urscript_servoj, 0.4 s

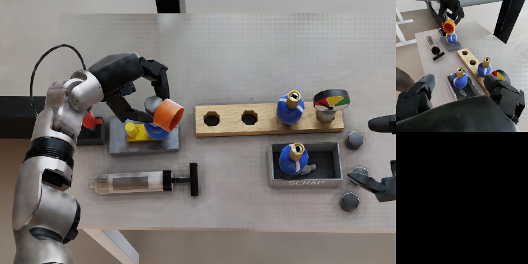R joints 9 -39 -21 -31 16 49 9, 269 -220 185, 39 82 -41, 90 -43 0, 73, tips -16 38 130, -18 123 127, -47 42 59. L joints -53 30 -28 57 9 -23 -31, 364 95 124, -36 -57 -74, 84 -55 1, 30, tips 7 65 124, 8 103 131, 45 42 56. Camera 8 -4 865, 39 4 -92, 2 -100 -3
servoj([0.1609, -0.6883, -0.3593, -0.5486, 0.2862, 0.8572, 0.1602]) # right
rq_move(58) # right
set_thumb([-0.016, 0.038, 0.130]) # right
set_index([-0.018, 0.123, 0.127]) # right
set_middle([-0.047, 0.042, 0.059]) # right
servoj([-0.9183, 0.5236, -0.4924, 0.9946, 0.1646, -0.4027, -0.5386]) # left
rq_move(176) # left
set_thumb([0.007, 0.065, 0.124]) # left
set_index([0.008, 0.103, 0.131]) # left
set_middle([0.045, 0.042, 0.056]) # left

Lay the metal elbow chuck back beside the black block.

rq_move(45) # right
servoj([-0.8950, 0.5939, -0.4650, 0.7479, 0.1235, -0.2178, -0.6279]) # left
rq_move(216) # left
